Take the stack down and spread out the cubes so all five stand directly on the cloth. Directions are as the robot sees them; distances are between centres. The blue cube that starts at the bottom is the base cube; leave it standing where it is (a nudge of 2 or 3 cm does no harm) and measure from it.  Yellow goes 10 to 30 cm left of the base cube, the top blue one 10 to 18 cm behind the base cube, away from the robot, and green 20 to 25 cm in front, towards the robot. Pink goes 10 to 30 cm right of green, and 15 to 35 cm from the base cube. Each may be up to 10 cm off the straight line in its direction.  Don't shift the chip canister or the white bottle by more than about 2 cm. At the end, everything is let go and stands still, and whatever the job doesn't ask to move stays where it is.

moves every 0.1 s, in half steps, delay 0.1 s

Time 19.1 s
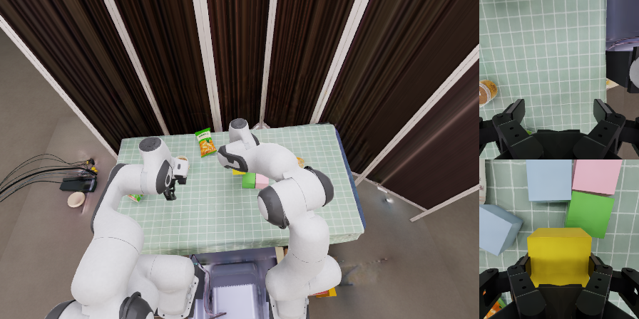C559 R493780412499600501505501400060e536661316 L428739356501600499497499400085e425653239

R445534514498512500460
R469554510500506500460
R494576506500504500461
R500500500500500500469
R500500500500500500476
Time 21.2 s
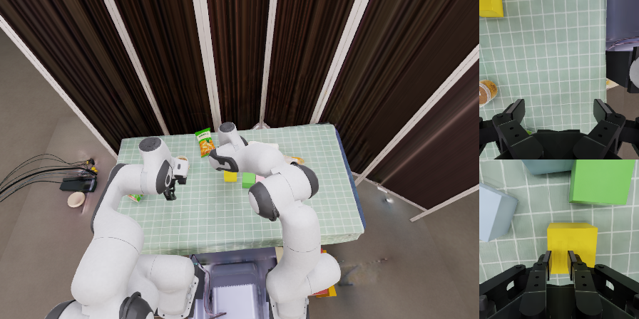C559 R483791414500600499498499400025e531668323 L428739356501600499497499400085e425653239

R501504484502500500540
R503508486502502500540
R501508488502502500539
R501516490500500500531
R500524494500500500522
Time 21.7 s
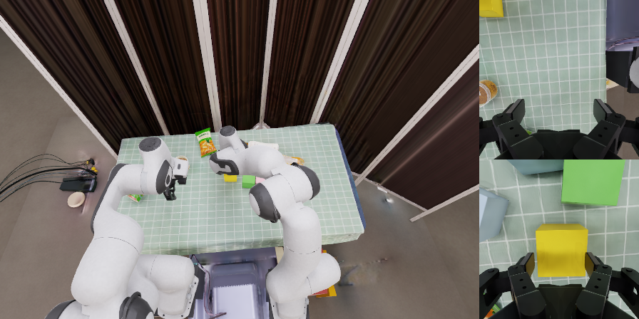C559 R483792410499600500497500400067e531667322 L428739356501600499497499400085e425653239

R500544498500500500515
R500558502502500500506
R502556504
R502546504
R500528502
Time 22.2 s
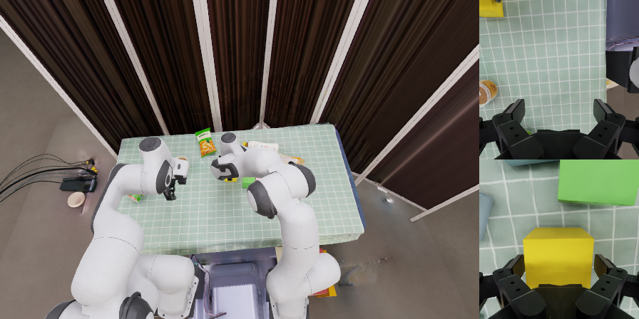C559 R484804409499600500498500400085e529671326 L428739356501600499497499400085e425653239

R500520504
R500510504
R502502504
hold
hold
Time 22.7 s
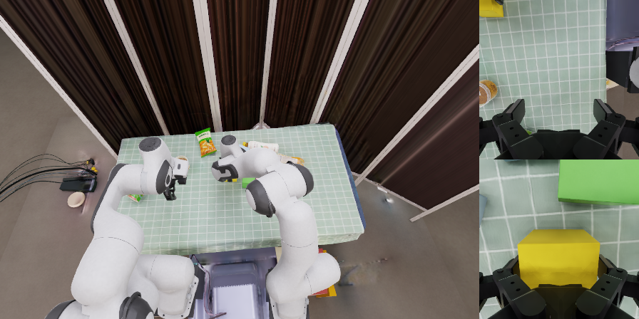C559 R483807409499600500497500400085e529673327 L428739356501600499497499400085e425653239

hold
R500500502500500498460
R500500502500500498460
R500500500500500500460
R502502500500500500460
R502486500500500500460
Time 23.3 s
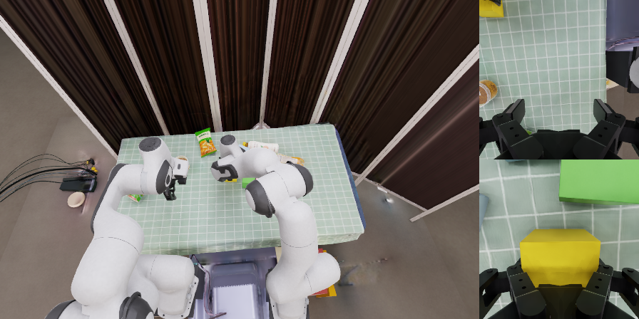C559 R483807410500600500497500400061e528673327 L428739356501600499497499400085e425653239

R500472500500500500460
R496458506500500500460
R493456510498500500460
R489486517
R486512521
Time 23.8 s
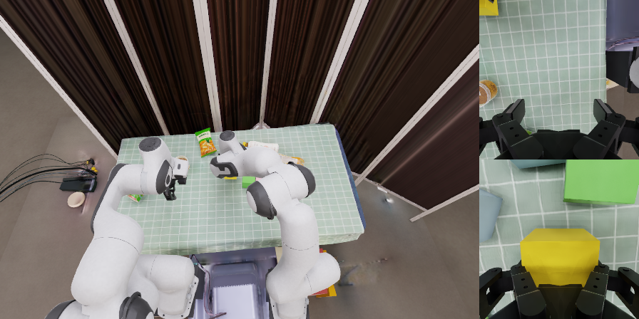C559 R483800411500600500497500400058e529671325 L428739356501600499497499400085e425653239

R487534517
R491536511
R496522506
R498514504
R498504502
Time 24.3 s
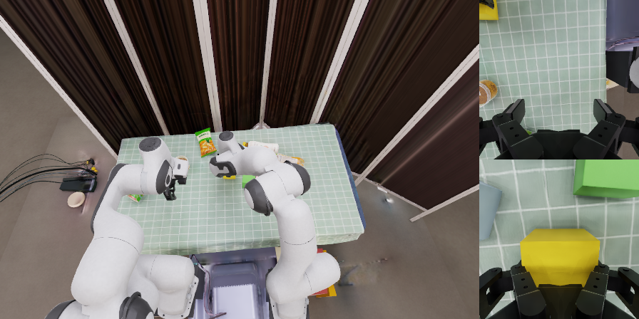C559 R481806414500600499497499400058e527676329 L428739356501600499497499400085e425653239

hold
hold
hold
R498500500502500500527
R498500500502500500527
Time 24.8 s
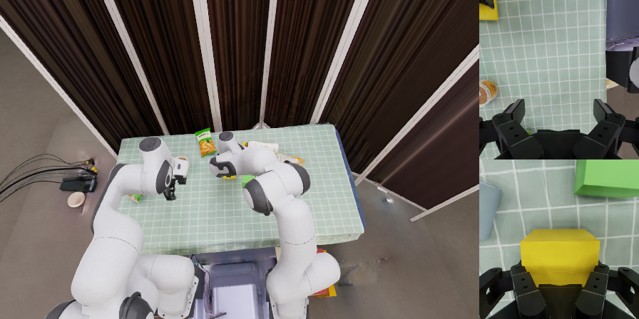C559 R481807414500600500497500400058e527676329 L428739356501600499497499400085e425653239

R500476500500500500527
R502450500500500500521
R502418498500500500512
R500412494
R519430481
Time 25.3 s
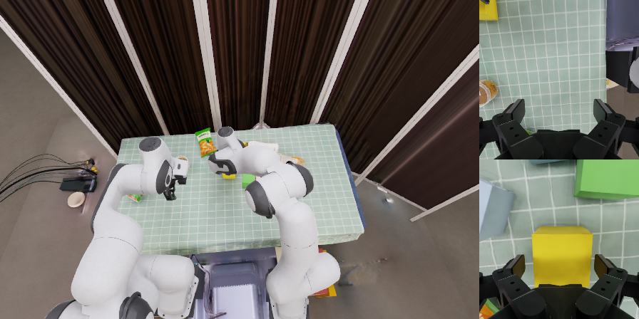C559 R481796415500600501497501400085e529671325 L428739356501600499497499400085e425653239

R540448473
R576476454498502502500
R593490443498504502500
R589508443
R574516453502502502500
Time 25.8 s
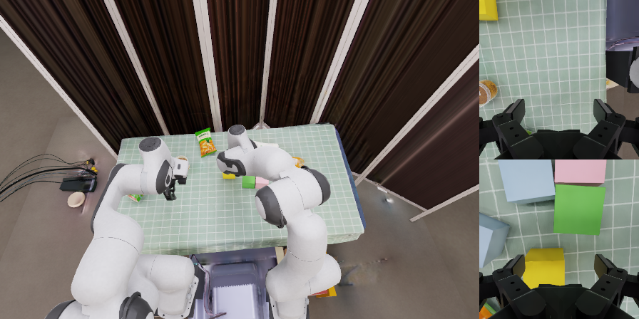C559 R497787406500600499495499400085e536661316 L428739356501600499497499400085e425653239

R540522471
R526524480
R509512493
hold
hold
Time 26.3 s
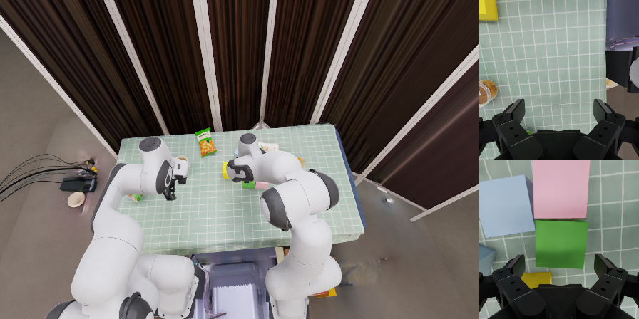C559 R506791400500600500494500400085e539658312 L428739356501600499497499400085e425653239

hold
hold
hold
R500522498500506500500
R500546498500510500500
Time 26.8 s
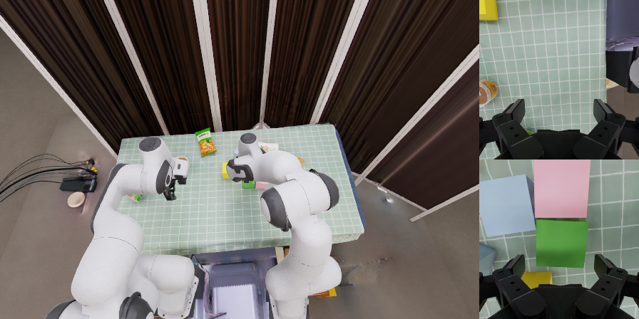C559 R506791400499600500494500400085e539658313 L428739356501600499497499400085e425653239

R500562502500506500500
R500560504
R500540506
R500530504
R500516504
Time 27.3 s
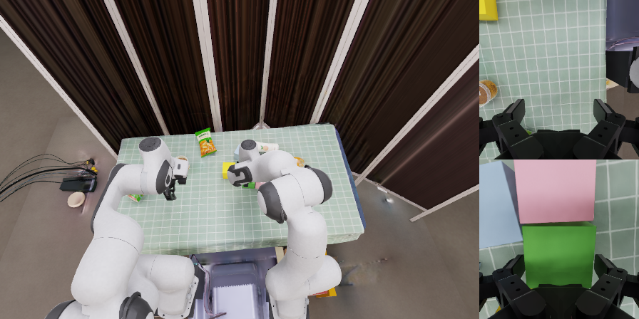C559 R506804400499600499491499400085e537663319 L428739356501600499497499400085e425653239

R500506504
R500500504
hold
hold
hold
